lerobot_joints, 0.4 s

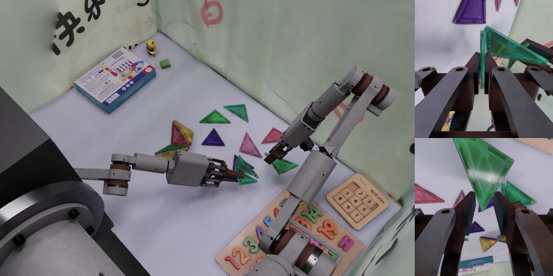R joints 145 -89 -96 -60 26 127 95, 502 -188 95, -25 25 -93, -96 -20 21, 24. L joints -71 -105 153 -99 43 42 -135, 407 -150 54, 66 -59 -47, 59 2 81, 5. Camera 55 -378 892, 39 37 -84, 68 -73 -1
{"right_j1.pos": 145.3, "right_j2.pos": -89.0, "right_j3.pos": -95.8, "right_j4.pos": -60.0, "right_j5.pos": 26.1, "right_j6.pos": 127.2, "right_j7.pos": 95.5, "right_grip.pos": 31, "left_j1.pos": -71.2, "left_j2.pos": -104.9, "left_j3.pos": 153.1, "left_j4.pos": -98.8, "left_j5.pos": 43.2, "left_j6.pos": 42.2, "left_j7.pos": -135.3, "left_grip.pos": 6}

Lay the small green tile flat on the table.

{"right_j1.pos": 152.3, "right_j2.pos": -97.3, "right_j3.pos": -117.4, "right_j4.pos": -46.2, "right_j5.pos": 8.0, "right_j6.pos": 116.2, "right_j7.pos": 89.1, "right_grip.pos": 9, "left_j1.pos": -71.2, "left_j2.pos": -104.9, "left_j3.pos": 153.1, "left_j4.pos": -98.8, "left_j5.pos": 43.2, "left_j6.pos": 42.2, "left_j7.pos": -135.3, "left_grip.pos": 0}
